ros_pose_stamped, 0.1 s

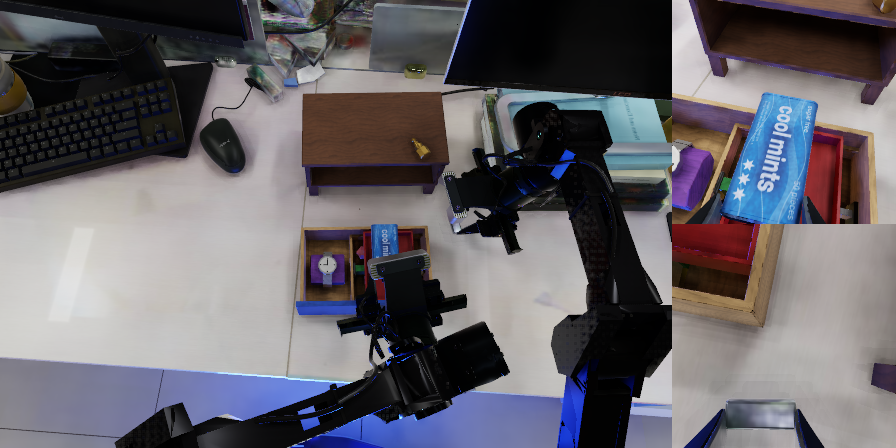R 455 -182 48, -13 48 -87, 96 27 1, 36. L 339 -64 102, 83 22 -51, 27 -96 3, 41. Camera 145 -5 769, 37 3 -93, 7 -100 0
right_pose: {position: {x: 0.4553, y: -0.1825, z: 0.0478}, orientation: {x: -0.582, y: -0.771, z: -0.159, w: 0.203}}
right_gripper: {position: 0.0358}
left_pose: {position: {x: 0.3387, y: -0.0641, z: 0.1024}, orientation: {x: -0.859, y: -0.126, z: -0.493, w: 0.057}}
left_gripper: {position: 0.0410}

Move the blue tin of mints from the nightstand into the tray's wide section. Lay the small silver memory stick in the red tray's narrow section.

right_pose: {position: {x: 0.4553, y: -0.1826, z: 0.0480}, orientation: {x: -0.582, y: -0.771, z: -0.159, w: 0.204}}
right_gripper: {position: 0.0000}
left_pose: {position: {x: 0.3366, y: -0.0611, z: 0.0923}, orientation: {x: -0.862, y: -0.131, z: -0.485, w: 0.066}}
left_gripper: {position: 0.0000}
